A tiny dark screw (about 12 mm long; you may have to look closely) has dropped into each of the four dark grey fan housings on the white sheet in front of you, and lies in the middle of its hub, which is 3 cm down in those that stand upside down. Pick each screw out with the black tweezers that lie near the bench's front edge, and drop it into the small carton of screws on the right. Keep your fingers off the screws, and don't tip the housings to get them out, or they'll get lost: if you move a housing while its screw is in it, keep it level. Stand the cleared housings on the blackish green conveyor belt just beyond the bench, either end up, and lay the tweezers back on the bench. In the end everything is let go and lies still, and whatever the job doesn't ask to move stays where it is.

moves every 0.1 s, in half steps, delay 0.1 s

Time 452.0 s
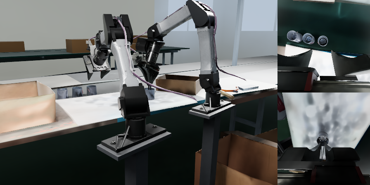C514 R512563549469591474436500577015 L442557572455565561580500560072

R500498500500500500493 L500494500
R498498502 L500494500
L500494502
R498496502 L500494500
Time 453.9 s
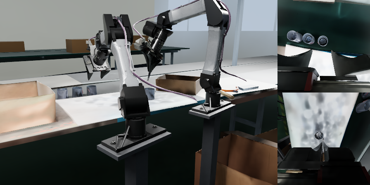C514 R513546551454588487438479576007 L442557572455565561580500560072

R508478511509498506500
R506478511509498506500
R506478509507498507500
R503478506507498507500
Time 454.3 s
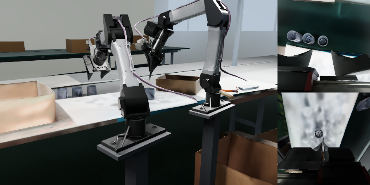C514 R514546552454588487438478576007 L442557572455565561580500560072

R503478504507498507500
R500478500507498505500
R500478500505498505500
R500478500505498505500
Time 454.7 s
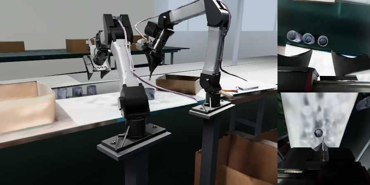C514 R515546553454588488438478575007 L442557572455565561580500560072

R498478502507498507500
R496478503507498507500
R498482502505500505500
R496490503
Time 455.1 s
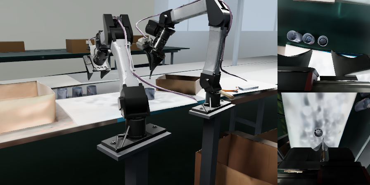C514 R515545553453587489438476574007 L442557572455565561580500560072

R496496503
R496496503
R496496503
R496496503
R498498502
R498500500
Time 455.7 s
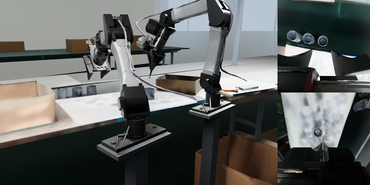C514 R515544553452587490438475574007 L442557572455565561580500560072

hold
hold
hold
hold
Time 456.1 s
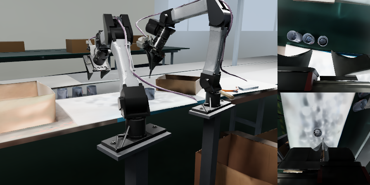C514 R515544553452587490438474574007 L442557572455564562580500560072

hold
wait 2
R505500503495502497500 L506498499
R509500506490504492500 L510494498
R524500522486510490500 L533480490500502500500
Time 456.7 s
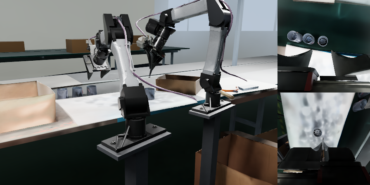C514 R515543553452587490438475574007 L442556572455564562580500560072

R537508538482516489500 L558468484502504502500
R532512533486514490500 L554472486
R535508534489512494500 L560474485503504504513
R542502539487514494500 L561484479501502504513
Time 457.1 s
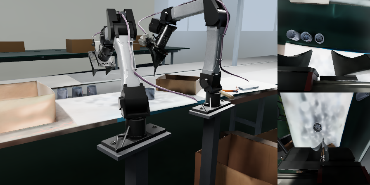C514 R521542558455589489445483582007 L450550570457563565583498556074

R550500550487518494500 L566492472499500504508
R550498554487520494500 L575494474501502504500
R552496554485520495500 L577498474503502506500
R550496550485518495500 L571504475503500506500
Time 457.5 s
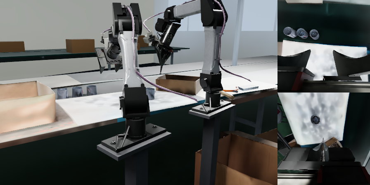C514 R530540567456589489456489589007 L462547567459561568585498552084

R550500552485518497500 L570510473501500504500
R552502554485520497500 L570512471501500504500
R550504552486520499500 L566512472501500504500
R550508552490520500500 L568510474503500506500
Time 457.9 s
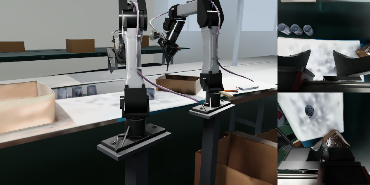C514 R539537577457590491470495595007 L476547563462558572588498548084

R552510552492520499500 L570510473503498506500
R552512550492518499500 L568512472501498506500
R547516548492518501500 L568512474501498506500
R545522545494516501500 L568510474503498506500
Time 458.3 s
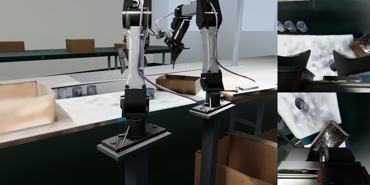C514 R549536587456590496485497599007 L491547559464555575590498544084

R542524539492516501500 L564510474503498506500
R534536532492514501500 L564512472503498506500
R530548529492512501500 L560514473503498506500
R520550519492508501500 L547516477
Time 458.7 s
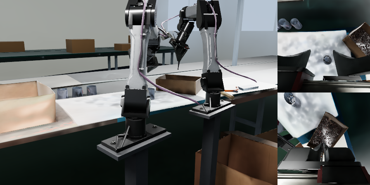C514 R556538593455589501493496600007 L503547556466552578591498541084

R513558504488504500500 L535526481501496504500
R507562493486502500500 L526532485501494504500
R504560489486502500500 L518536487499494504500
R504550487486502500500 L510538490497494505500
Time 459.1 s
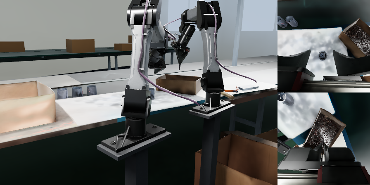C514 R557542597455589504496494600007 L511548554467550580592497539084

R502540487486502500500 L501542492497494505500
R502536487486500500500 L497548492495494505500
R502536487486500500500 L497552492493496505500
R502536487486500500500 L499548494493496505500
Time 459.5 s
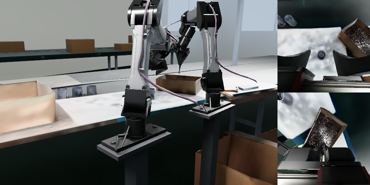C514 R558544597455589503496494600007 L512550553467549581592496540084

R502534487486502500500 L499552494491496506500
R502532487488500500500 L497556494491496506500
R502532487488500500500 L497560494489496506500
R502528489490500500500 L495562493489496506500
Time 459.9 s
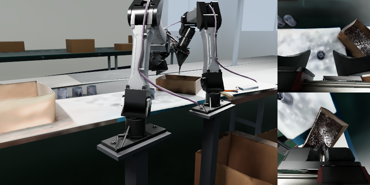C514 R558545596455589501496496600007 L513550553468547582592495539084

R501516494494500501500 L495560493487496506500
R499506496 L495558493487496506500
L497556492487496506500
L497556492487496506500
